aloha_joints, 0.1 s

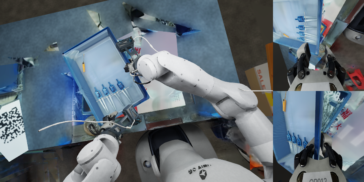R joints -20 -91 30 -59 -21 40 65, 575 113 191, 41 41 -81, 23 -91 -35, 7. L joints 105 35 -110 -135 1 -14 -46, 351 228 267, 38 -11 -92, -90 -26 -34, 49. Camera 347 83 896, 14 4 -99, -32 -94 -9
[1.838, 0.608, -1.919, -2.354, 0.023, -0.250, -0.802, 0.39, -0.351, -1.581, 0.517, -1.030, -0.362, 0.699, 1.140, 0.05]

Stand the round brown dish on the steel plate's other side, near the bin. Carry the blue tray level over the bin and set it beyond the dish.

[1.913, 0.702, -2.014, -2.362, 0.036, -0.214, -0.773, 0.39, -0.351, -1.581, 0.517, -1.030, -0.362, 0.699, 1.140, 0.00]
